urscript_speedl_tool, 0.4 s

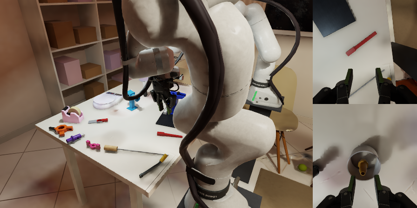R 42 545 1376, -1 100 1, 91 0 42, 34. L 40 469 806, 15 99 5, 72 -8 -69, 41. Camera 642, 0 48 88, 100 1 0

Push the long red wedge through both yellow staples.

speedl(in_tool([0.000, 0.000, 0.000, 0.00, 0.00, 0.00]), a=5) # right
rq_move(156) # right
speedl(in_tool([-0.013, -0.048, 0.074, -0.14, 0.22, 0.66]), a=5) # left
rq_move(130) # left
